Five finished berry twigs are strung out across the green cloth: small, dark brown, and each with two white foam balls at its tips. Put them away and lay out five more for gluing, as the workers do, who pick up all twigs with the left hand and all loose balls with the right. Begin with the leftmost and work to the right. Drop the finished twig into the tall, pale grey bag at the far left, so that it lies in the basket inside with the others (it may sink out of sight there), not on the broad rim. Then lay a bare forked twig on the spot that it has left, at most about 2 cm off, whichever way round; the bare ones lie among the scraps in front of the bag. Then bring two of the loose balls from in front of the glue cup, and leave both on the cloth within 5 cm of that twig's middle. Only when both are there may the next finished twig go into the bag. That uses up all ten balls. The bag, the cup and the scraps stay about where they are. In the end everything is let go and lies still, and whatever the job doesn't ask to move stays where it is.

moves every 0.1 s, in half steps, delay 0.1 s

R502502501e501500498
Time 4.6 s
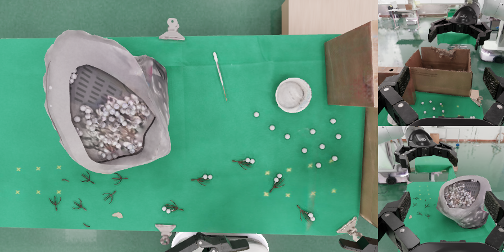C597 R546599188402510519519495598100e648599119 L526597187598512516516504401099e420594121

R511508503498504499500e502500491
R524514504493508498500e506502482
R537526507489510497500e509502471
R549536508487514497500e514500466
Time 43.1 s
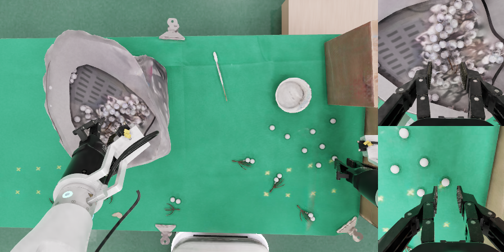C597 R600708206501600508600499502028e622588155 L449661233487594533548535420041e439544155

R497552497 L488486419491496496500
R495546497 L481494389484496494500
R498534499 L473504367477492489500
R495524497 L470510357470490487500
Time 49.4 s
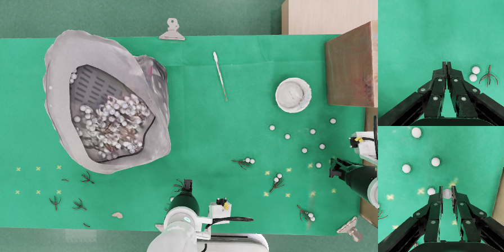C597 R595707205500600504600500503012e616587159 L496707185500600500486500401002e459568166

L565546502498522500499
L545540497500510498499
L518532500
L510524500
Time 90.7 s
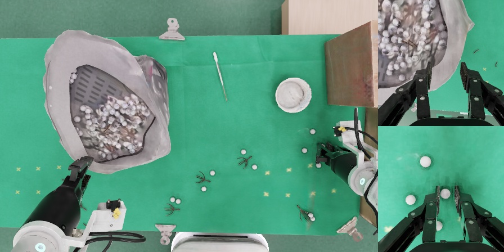C597 R591719215500599513600499506017e610593159 L437658208491597521472518406041e424544141

R498496500500498500495 L437524363479508489500
R498496500500498500495 L428532368483510490500
R502498500500500500495 L423538373485510491500
L427566388491508496500
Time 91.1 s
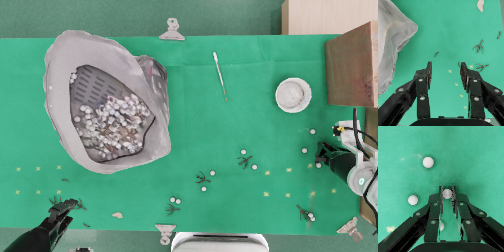C597 R590719215500599513600499507012e610592159 L424663181498600508463507407041e414548126

L430592402493508498500
L450618432496510501500
L465632457497506505500
L487628481496508501500
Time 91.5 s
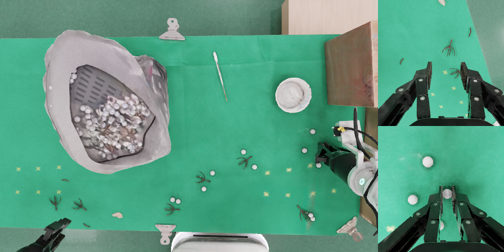C597 R590719215500599513600499507012e610592159 L412683164499600503457503410041e409556115

L494620491494508500500
L500590502
L504564501498502499500
L501530504
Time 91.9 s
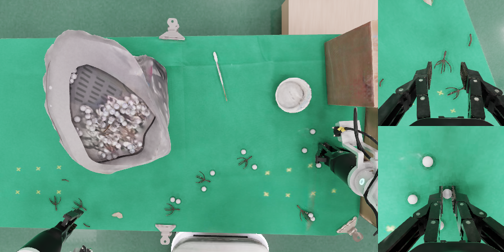C597 R590719215500599513600499507012e610592159 L410704162499600500453500412041e411563123

L503510505
L504500507
L503500503
L503500503
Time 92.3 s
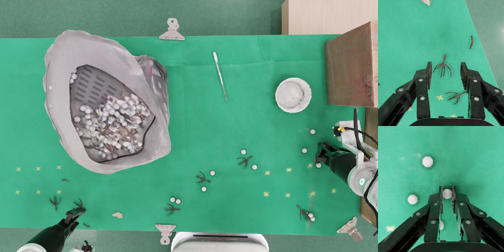C597 R590719215500599513600499506012e610592159 L410707162499600500453500412041e412565125

L503500503
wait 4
R500486500 L500522500500500500482
R498474500 L498544500500500500482
R495456503498500500490 L498548500500500500482
R490448502496500499490 L499542502500500500492
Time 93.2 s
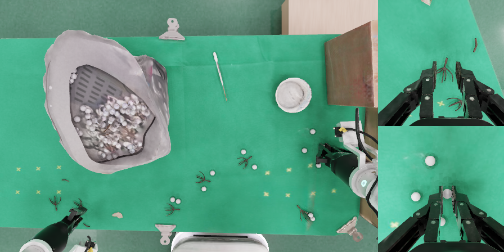C597 R590715214500599513600500506012e611590159 L410712162499600500453500412026e413568126

R478456503496500501490 L499530502
R466470502496498501490 L498522500
R475488498 L498512500500500500491
R485496500 L500506500500500500491
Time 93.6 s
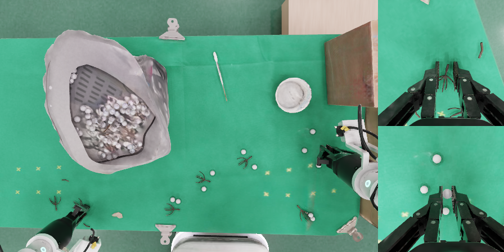C597 R587708215500600510600499506012e609586162 L410718162500600500453500412019e415572128

L500500500500500500482
L500500500500500500487
L500488498500500500494
L500474498
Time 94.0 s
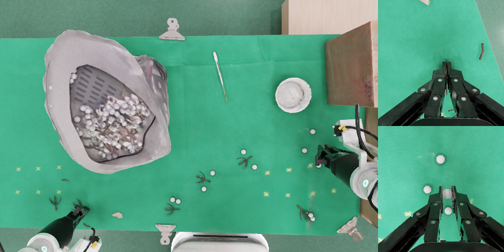C597 R586707215500600510600499507012e608586162 L411718162500600500453500412002e415572128

L495456497
L493446496
L493450498
L493460498
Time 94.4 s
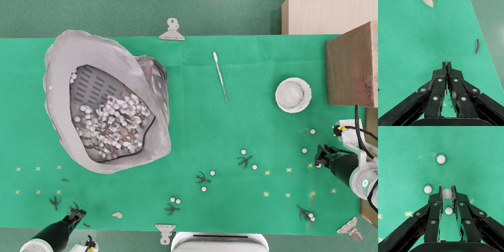C597 R586707215500600510600500507012e608586162 L411710163500600500453500412002e413567126

L495478495
L495492495
L497500495
L495500497
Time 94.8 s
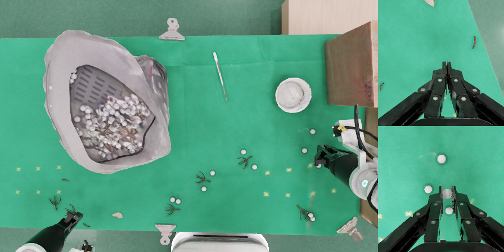C597 R586707215500600510600500507012e608586162 L411706163500600500453500412002e412564124

L495500497
L497500497
hold
hold
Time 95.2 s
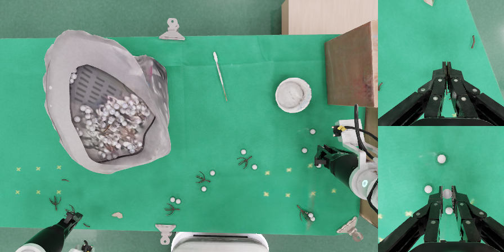C597 R586707215500600510600500507012e608586162 L410706162500600500453500412002e412564124

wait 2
L521498503
L545496505500502500499
L580494513500508498499
L601494518500510498499
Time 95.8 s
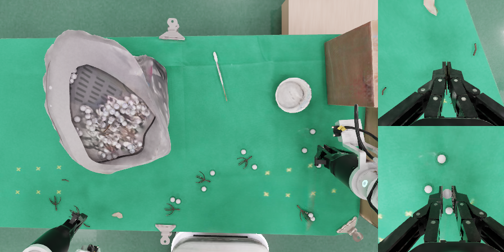C597 R586707215500600510600500507012e608586162 L416705162500600500453500412002e413564126

L627492520494514493499
L639492519487518491499
L649492520487516491499
L652494522488516495499
